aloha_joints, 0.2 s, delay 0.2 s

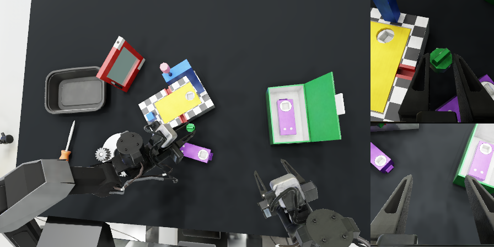R joints 15 46 -21 -14 5 -12, 261 -258 176, 74 35 -58, 43 -90 0, 55. L joints -53 113 -56 -47 10 17, 356 -57 86, 57 -65 -50, -75 -66 0, 23. Camera 299 -196 730, 11 22 -97, 2 -97 -22
[-0.921, 1.965, -0.969, -0.817, 0.173, 0.305, 0.24, 0.258, 0.798, -0.369, -0.239, 0.096, -0.213, 0.59]

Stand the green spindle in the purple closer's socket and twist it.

[-1.011, 1.929, -0.793, -0.895, 0.112, 0.367, 0.00, 0.258, 0.798, -0.369, -0.239, 0.096, -0.213, 0.60]
